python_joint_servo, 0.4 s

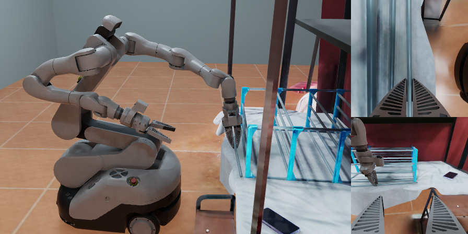R joints -129 3 7 -164 6 -17 6, 334 -248 160, 93 2 -37, 1 -100 -2, 118. L joints -29 -3 97 -43 -11 50 -62, 627 0 16, 15 2 -99, -98 -9 -16, 11. Base. Camera 584 -1797 819, -14 93 -34, 99 15 0
right.servo_j([-2.249, 0.052, 0.130, -2.870, 0.100, -0.303, 0.105])
right.gripper.move(0.118)
left.servo_j([-0.511, -0.052, 1.685, -0.749, -0.200, 0.880, -1.089])
left.gripper.move(0.011)
base.move(0.000, 0.000, 0.000)

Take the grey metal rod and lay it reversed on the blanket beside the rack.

left.servo_j([-0.550, 0.093, 1.642, -1.027, -0.238, 1.016, -1.061])
left.gripper.move(0.006)
base.move(0.000, 0.000, -0.001)
